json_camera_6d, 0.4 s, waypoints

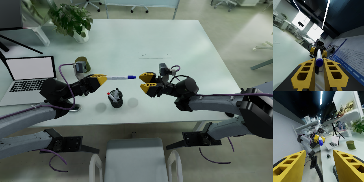R 26 -42 496, -93 -25 -26, -5 -62 78, 61. L -135 -54 484, 93 -35 -8, 5 34 -94, 15. Camera 728, 3 -50 -86
{"right": {"position": [0.026, -0.042, 0.496], "rotation": [0.355, -0.742, -0.568, -0.054, -0.623, 0.780], "gripper": 0.061}, "left": {"position": [-0.135, -0.054, 0.484], "rotation": [-0.357, -0.871, -0.337, 0.047, 0.343, -0.938], "gripper": 0.015}}

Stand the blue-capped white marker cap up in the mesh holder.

{"right": {"position": [-0.025, -0.060, 0.488], "rotation": [0.373, -0.741, -0.558, -0.057, -0.619, 0.783], "gripper": 0.060}, "left": {"position": [-0.135, -0.054, 0.484], "rotation": [-0.357, -0.871, -0.337, 0.047, 0.343, -0.938], "gripper": 0.000}}
